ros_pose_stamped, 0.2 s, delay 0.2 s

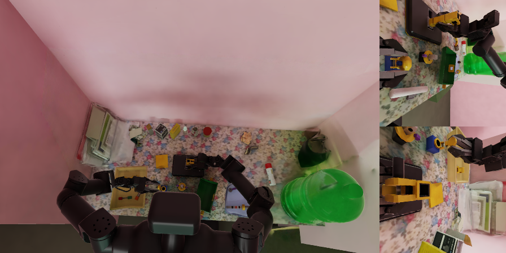R 401 -22 65, 2 87 -50, 100 -1 2, 24. L 246 152 78, -2 -92 -40, -100 2 1, 26. Camera 65 -43 1399, 40 2 -92, 6 -100 1
right_pose: {position: {x: 0.4007, y: -0.0217, z: 0.0649}, orientation: {x: -0.611, y: -0.613, z: -0.361, w: 0.346}}
right_gripper: {position: 0.0240}
left_pose: {position: {x: 0.2465, y: 0.1521, z: 0.0778}, orientation: {x: 0.587, y: -0.596, z: 0.382, w: 0.393}}
left_gripper: {position: 0.0262}

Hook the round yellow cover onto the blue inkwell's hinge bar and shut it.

right_pose: {position: {x: 0.4071, y: -0.0217, z: 0.0578}, orientation: {x: -0.614, y: -0.612, z: -0.358, w: 0.346}}
right_gripper: {position: 0.0000}
left_pose: {position: {x: 0.2465, y: 0.1519, z: 0.0781}, orientation: {x: 0.587, y: -0.596, z: 0.382, w: 0.393}}
left_gripper: {position: 0.0000}
